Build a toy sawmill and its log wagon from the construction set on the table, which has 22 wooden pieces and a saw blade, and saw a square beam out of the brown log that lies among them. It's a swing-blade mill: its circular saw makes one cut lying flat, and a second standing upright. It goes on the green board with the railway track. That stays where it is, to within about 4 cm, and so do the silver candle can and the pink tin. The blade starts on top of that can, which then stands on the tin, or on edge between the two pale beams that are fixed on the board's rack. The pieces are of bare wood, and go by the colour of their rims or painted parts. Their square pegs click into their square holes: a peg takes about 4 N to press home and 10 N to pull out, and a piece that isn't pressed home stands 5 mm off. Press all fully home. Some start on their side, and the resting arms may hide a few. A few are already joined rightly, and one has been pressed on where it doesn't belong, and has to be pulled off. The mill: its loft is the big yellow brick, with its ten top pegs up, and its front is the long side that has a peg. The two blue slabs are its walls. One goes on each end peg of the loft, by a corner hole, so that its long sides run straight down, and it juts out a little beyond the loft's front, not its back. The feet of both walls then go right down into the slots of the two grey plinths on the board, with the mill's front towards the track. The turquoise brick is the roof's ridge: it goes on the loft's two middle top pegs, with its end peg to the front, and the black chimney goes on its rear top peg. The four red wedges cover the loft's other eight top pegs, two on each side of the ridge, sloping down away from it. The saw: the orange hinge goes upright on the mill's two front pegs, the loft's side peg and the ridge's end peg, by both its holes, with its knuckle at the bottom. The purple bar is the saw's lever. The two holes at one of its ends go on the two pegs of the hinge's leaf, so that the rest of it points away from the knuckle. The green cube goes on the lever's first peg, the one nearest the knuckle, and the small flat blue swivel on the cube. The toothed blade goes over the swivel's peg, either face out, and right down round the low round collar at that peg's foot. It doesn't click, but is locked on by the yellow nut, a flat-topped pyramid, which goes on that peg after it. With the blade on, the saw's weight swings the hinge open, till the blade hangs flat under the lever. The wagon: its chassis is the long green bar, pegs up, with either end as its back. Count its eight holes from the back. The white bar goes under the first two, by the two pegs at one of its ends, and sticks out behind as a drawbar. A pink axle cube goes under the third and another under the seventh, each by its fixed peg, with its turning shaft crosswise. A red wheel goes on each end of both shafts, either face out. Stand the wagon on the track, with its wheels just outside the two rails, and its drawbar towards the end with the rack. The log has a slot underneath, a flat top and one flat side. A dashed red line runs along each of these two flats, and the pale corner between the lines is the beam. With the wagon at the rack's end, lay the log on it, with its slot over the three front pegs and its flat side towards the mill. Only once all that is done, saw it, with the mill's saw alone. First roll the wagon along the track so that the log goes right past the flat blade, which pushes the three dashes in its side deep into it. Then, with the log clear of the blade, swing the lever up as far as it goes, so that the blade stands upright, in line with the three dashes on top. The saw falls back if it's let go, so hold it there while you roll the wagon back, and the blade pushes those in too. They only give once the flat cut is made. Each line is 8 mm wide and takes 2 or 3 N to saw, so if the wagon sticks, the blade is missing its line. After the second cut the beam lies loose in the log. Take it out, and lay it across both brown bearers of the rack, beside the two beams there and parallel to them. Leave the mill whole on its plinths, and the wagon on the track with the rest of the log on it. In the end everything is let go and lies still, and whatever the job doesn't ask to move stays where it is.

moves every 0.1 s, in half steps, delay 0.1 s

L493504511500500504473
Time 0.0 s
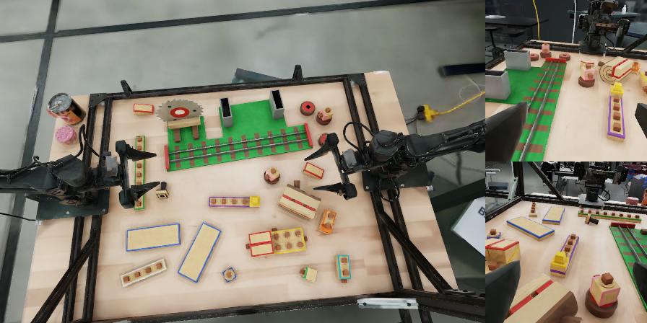C569 R541683314404519480478494597080 L439680318596515522523496403080

L485510525499502506473
L481512532499504508483
L480512534499504510500
L479512534499504510500
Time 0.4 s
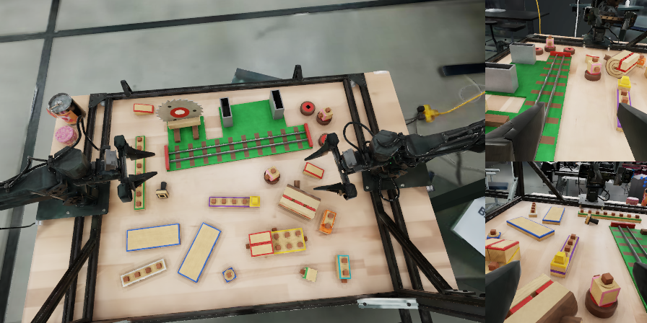C569 R541683314404519480478494597080 L436682324596519522523496403053

L479512534499504510500
L476514540499504510500
L476514540499506512500
L471518545499504512500
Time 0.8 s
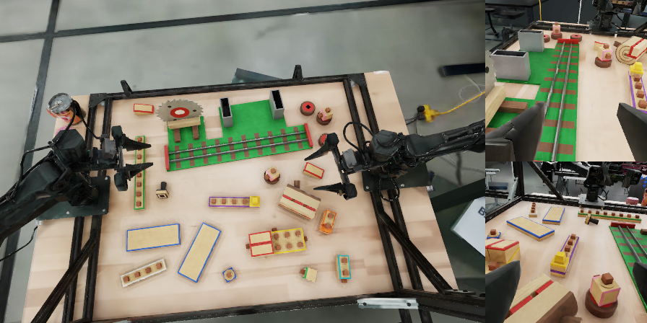C569 R541683314404519480478494597080 L431684331595526519521496402053

L471518549499504512500
L468520557499504514500
L469518553499506514500
L466520559500504516500
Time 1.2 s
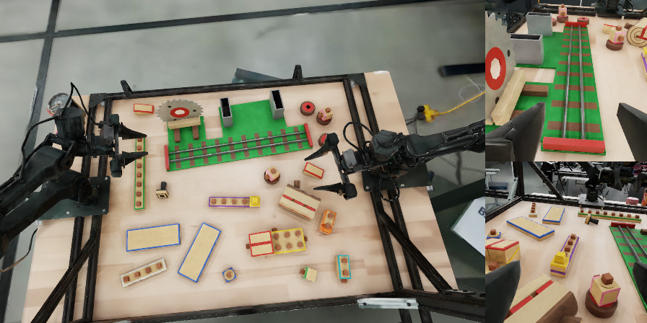C569 R541683314404519480478494597080 L425688342592535516518498402053

L464524561498504518500
L459526572498506520500
L454528578500508520500
L447532591498508524500
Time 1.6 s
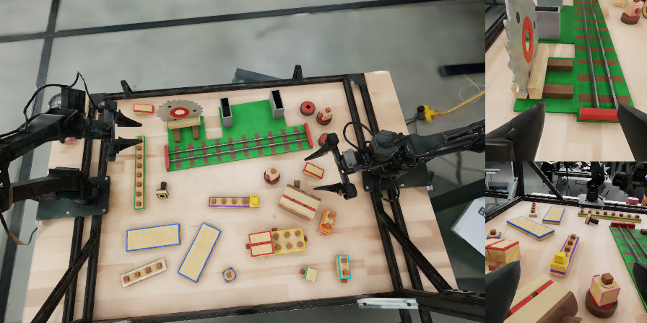C569 R541683314404519480478494597080 L418694354587547512515497401053

L442538601497508528500
L435540610499508530500
L433542612497508530500
L445536591498508524500
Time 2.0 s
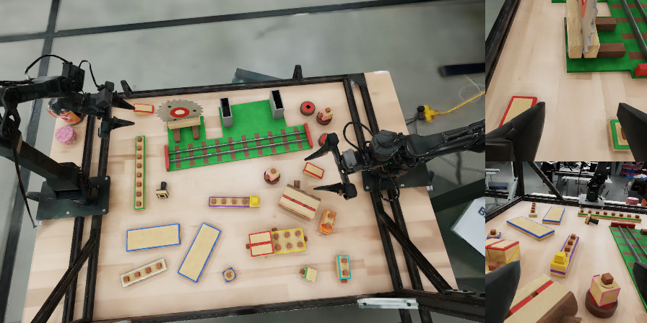C569 R541683314404519480478494597080 L408700372579561506510498400053

L457526572498506520500
L478514538499502510500
L493504513
hold
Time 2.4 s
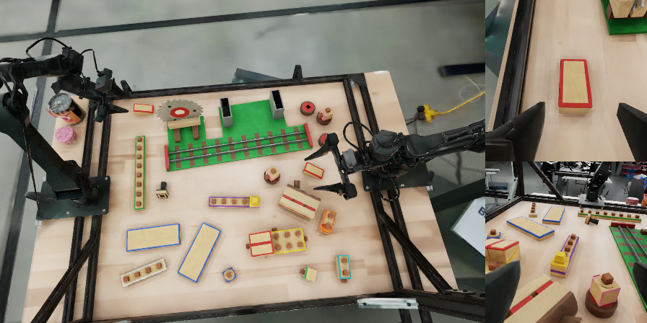C569 R541683314404519480478494597080 L399706387570571503506498400053

hold
hold
L520518504502500500500
L539534508504500500500
L545540509504500498491
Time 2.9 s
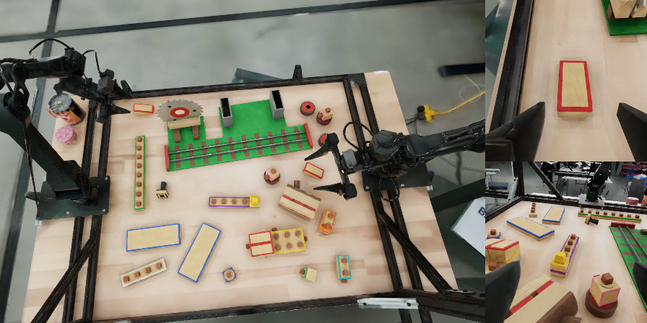C569 R541683314404519480478494597080 L401708387570571503506498400053

L541536508502500498491
L532530503500500500494
L524524500
L512512501500500500460
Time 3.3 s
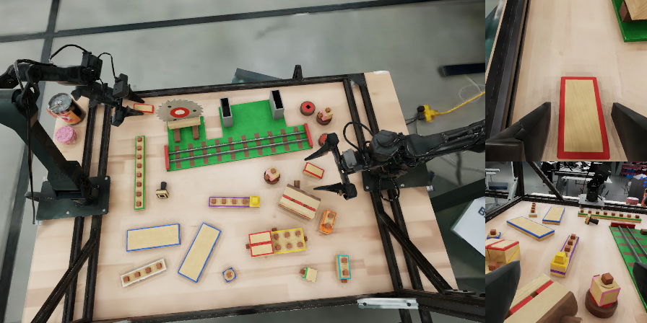C569 R541683314404519480478494597080 L409715388570571504506499400044

L504504500500500500460
L498500500500500500468
L498500500500500500469
L500500500500500500469
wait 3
L506470503
L510438503500500502490
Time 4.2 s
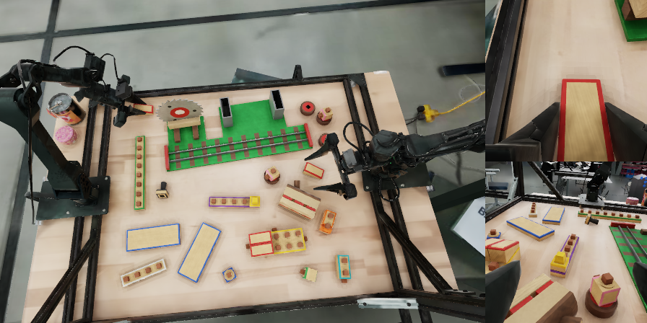C569 R541683314404519480478494597080 L410716388570571504506500400031

L559428516495506512490
L602434526490510521490
L629436519494508523490
L628436507496506522490
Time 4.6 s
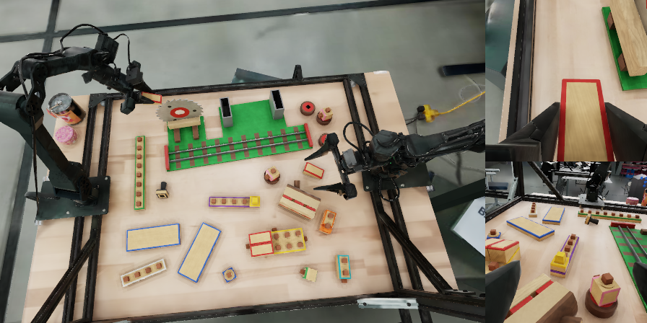C569 R541683314404519480478494597080 L421704391565576499502497400031

L626434490498504520490
L627432479500502518490
L621432460503500514490
L617428451505500513490
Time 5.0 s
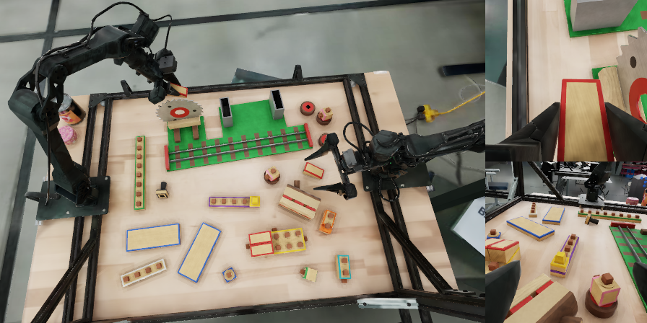C569 R541683314404519480478494597080 L449690388552586496499495400031

L611428437505500509490
L606428426508498505490
L603444416508498503490
L603456410508498501490
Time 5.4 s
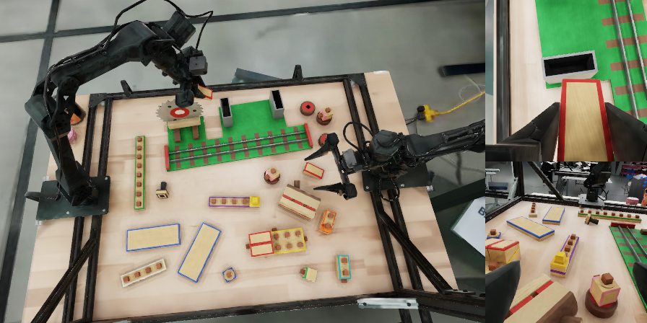C569 R541683314404519480478494597080 L471677376546589500500500400031

L608486406506496501490
L610508406506496499490
L604528402507496495490
L597534395505496492490
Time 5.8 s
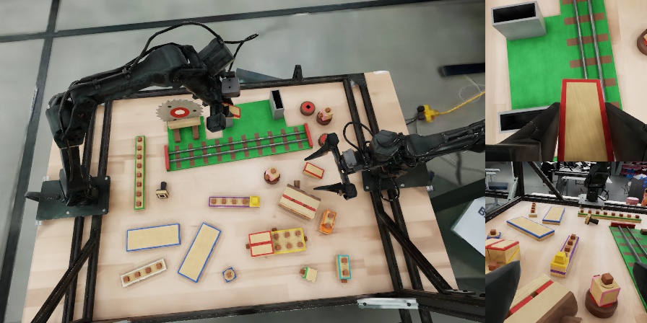C569 R541683314404519480478494597080 L492675357546589505501505400031

L588536388505494492490
L580534383503494490490
L571534376501496488490
L565532374501496486490
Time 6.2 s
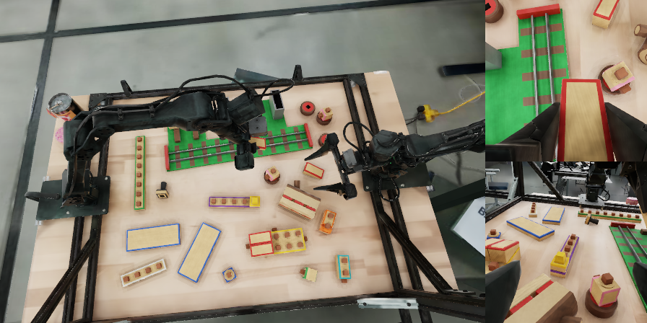C569 R541683314404519480478494597080 L509682334551585510505509400031

L553530369499496486490
L546528362497496486490
L534528359495496485490
L528528358494498483490
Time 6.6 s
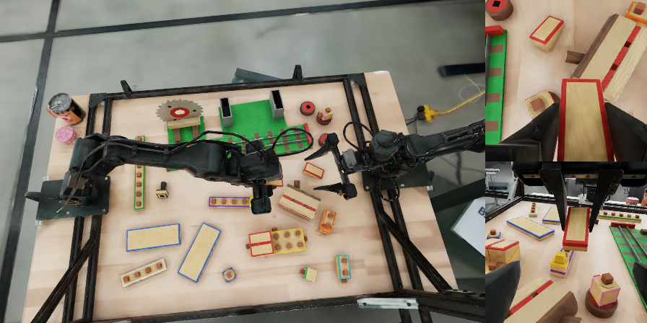C569 R541683314404519480478494597080 L519689307559580511508508401031

L518526361492498483490
L510526362491498485490
L504538404493498489490
L502546442495498491490
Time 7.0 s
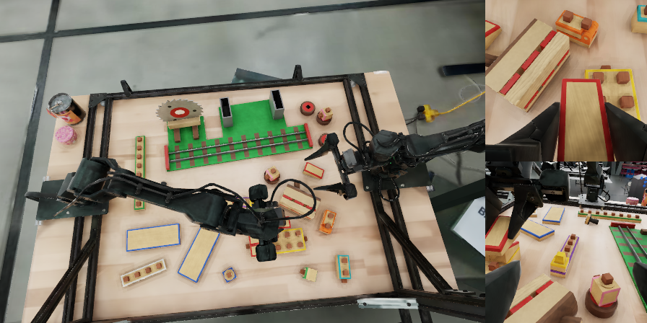C569 R541683314404519480478494597080 L522694280567574508510502401031

L500534480
L501512494
L500498500
L502496502
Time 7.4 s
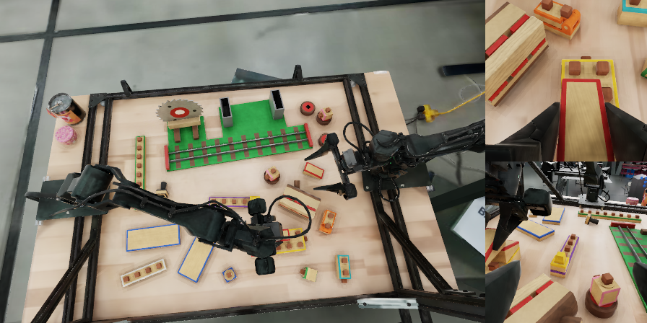C569 R541683314404519480478494597080 L522700275569572508511501401031

hold
hold
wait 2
L520504502
L540508502502500498490
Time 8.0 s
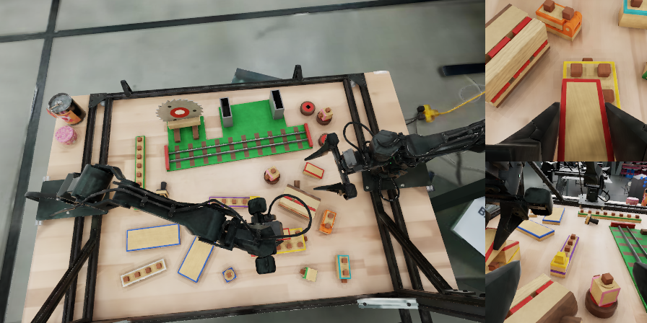C569 R541683314404519480478494597080 L522700275569572508511500401031

L552510507502498496490
L552512507502498496490
L534516505
L516522502
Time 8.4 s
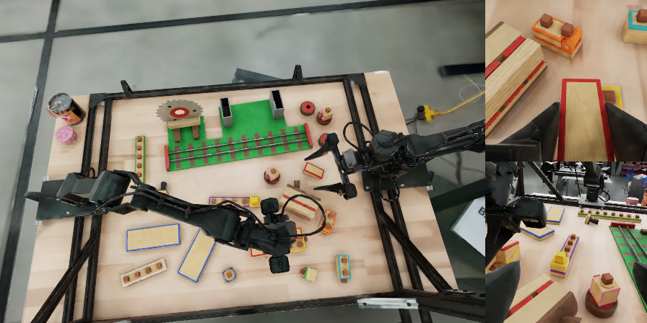C569 R541683314404519480478494597080 L532702276570571509512501401031

L506516501
L502506500
hold
hold
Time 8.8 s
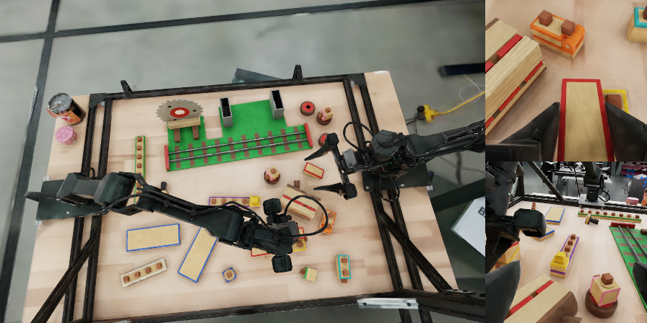C569 R541683314404519480478494597080 L533705277570571510512502401031

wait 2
L500506498
L500516500
L498520500
L496522502
L494526501501500506490
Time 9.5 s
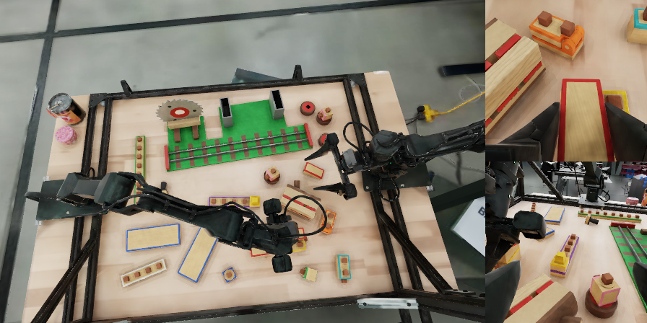C569 R541683314404519480478494597080 L534705276571569509512501401031

L492530501501500508490
L490534501501500508490
L488540501501502508490
L488542501501502510490
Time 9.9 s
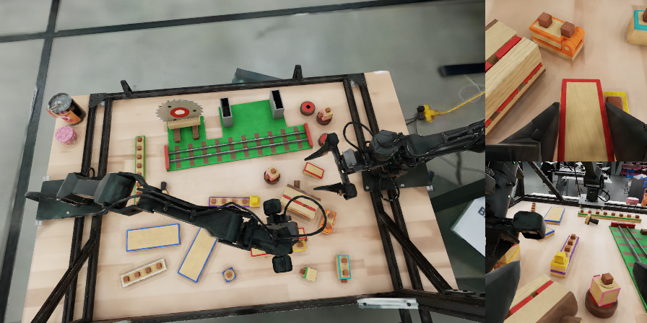C569 R541683314404519480478494597080 L534705276572569510512501401031

L488542503501500510490
L488542501501500510490
L488540501503500510490
L488540501503500508490
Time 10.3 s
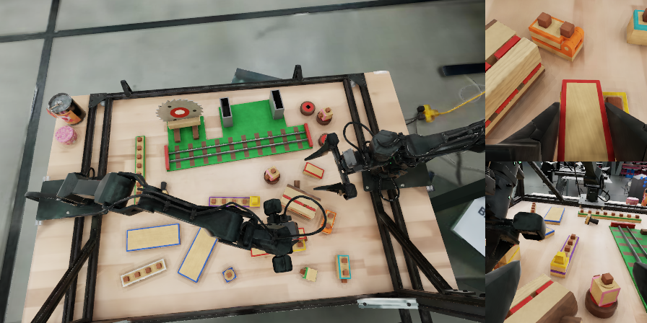C569 R541683314404519480478494597080 L534706276572569510512501401031

L486546503501500510490
L486546503501502510490
L486546503501502510490
L486544501501502510490
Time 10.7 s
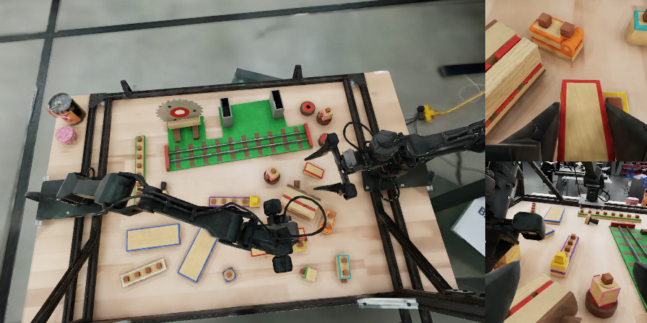C569 R541683314404519480478494597080 L534706276572569510512501401031

L486542503501500510490
L488540503501500510490
L486542503501500510490
L488536501501502510490
L486540503503502510490
L488540501503500510490
L486542501501500510490
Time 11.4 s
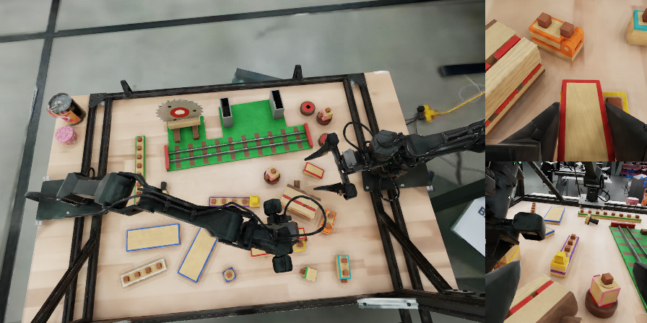C569 R541683314404519480478494597080 L534706276572569509512501401031

L488538501501500508490
L488538503501500508490
L486540503501500510490
L486540503501500510490
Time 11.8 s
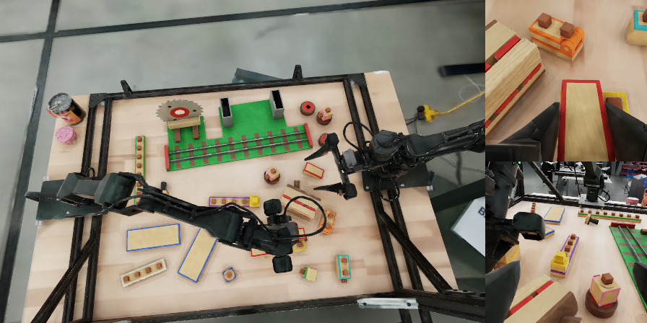C569 R541683314404519480478494597080 L534706276572569510512502401031

L488540501501502510490
L488540503501502510490
L500500500500500500490
hold
L494522499
L492526499501500506490
L494510503500500504490
L491496505498500502490
L491502505
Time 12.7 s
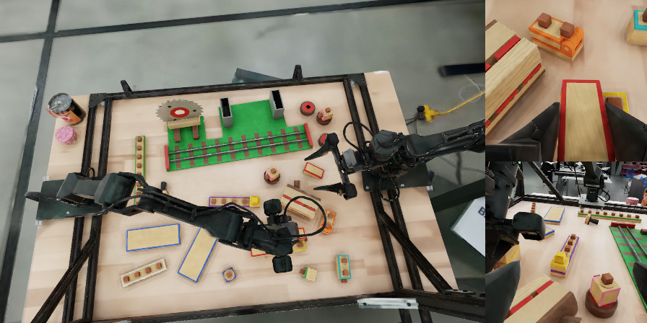C569 R541683314404519480478494597080 L534706276572569510512501401031

L496506504
L498510500
L498508500
L498508500
L498508500
L498508500
L498504500
L498506500
hold
L500504502
L498504502
L498504500
L498504500
hold
L500506502
hold
L500496500502498500490
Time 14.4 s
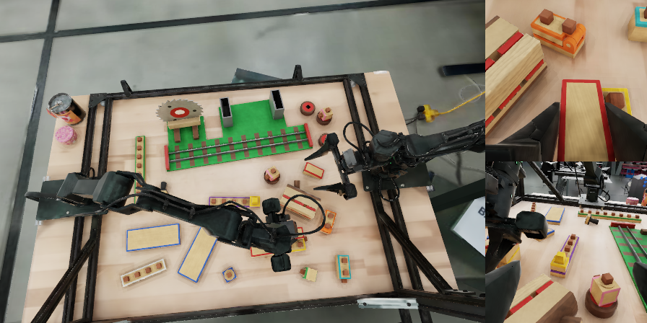C569 R541683314404519480478494597080 L533706277571570509512501401031

L504490500500496498490
L504492500
L500496500
hold
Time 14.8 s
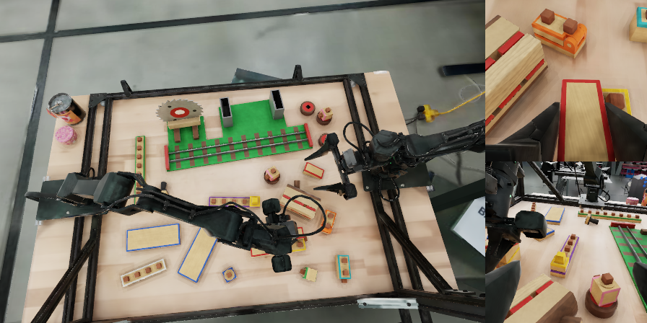C569 R541683314404519480478494597080 L533706277571570510513501401031

L502496502
L502496502
L502496500
hold
L502484500500502498490
L504472500500502496490
L504476500
L504482496
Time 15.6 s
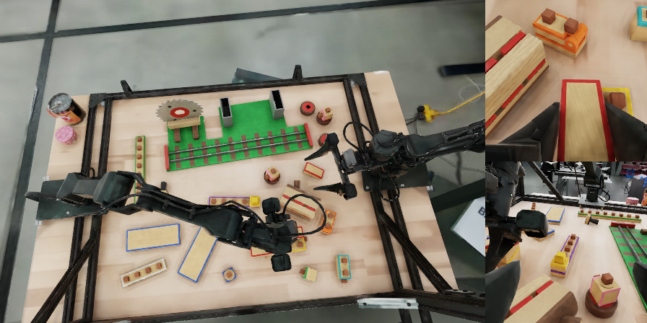C569 R541683314404519480478494597080 L533705277571570510513501401031

L504488498
L502490500
L502490500
L502492500
L502494500
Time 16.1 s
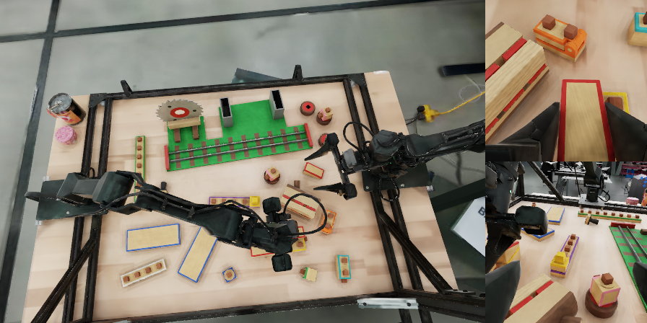C569 R541683314404519480478494597080 L533704277571570510513501401031

L502496500
L500496500
hold
hold
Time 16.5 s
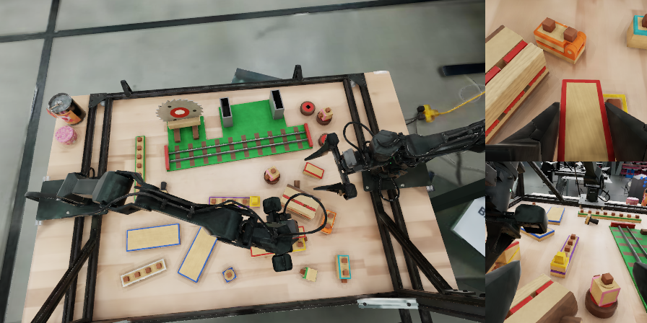C569 R541683314404519480478494597080 L533703277571569510513501401031

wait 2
L502504500
L502508498500500498490
L502510498
L502510500
L500504500
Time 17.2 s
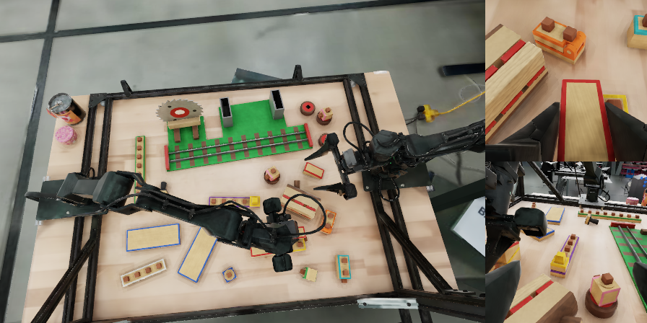C569 R541683314404519480478494597080 L534704277572568510513501401031

hold
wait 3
L500504500
L500504500498500498490
hold
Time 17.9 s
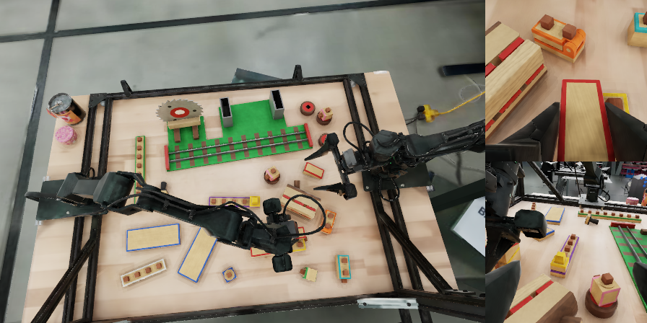C569 R541683314404519480478494597080 L534705277572569510513501401031

hold
L500502500
L500506500
L500510500
